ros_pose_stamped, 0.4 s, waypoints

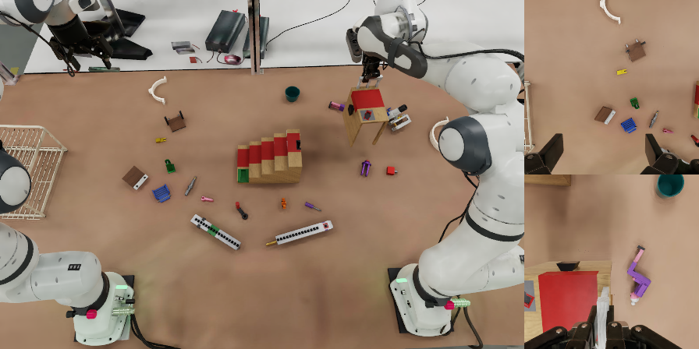R 681 -387 272, 0 1 -100, 100 8 0, 13. L 571 469 462, -3 -5 -100, -1 -100 5, 88. Camera -157 -10 1206, 44 0 -90, -2 -100 -1
right_pose: {position: {x: 0.6806, y: -0.3871, z: 0.2722}, orientation: {x: -0.678, y: -0.735, z: -0.003, w: 0.005}}
right_gripper: {position: 0.0130}
left_pose: {position: {x: 0.5706, y: 0.4689, z: 0.4623}, orientation: {x: 1.000, y: -0.006, z: -0.017, w: 0.025}}
left_gripper: {position: 0.0875}

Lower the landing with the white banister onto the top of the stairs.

right_pose: {position: {x: 0.5725, y: -0.2468, z: 0.2844}, orientation: {x: -0.703, y: -0.711, z: 0.000, w: 0.003}}
right_gripper: {position: 0.0002}
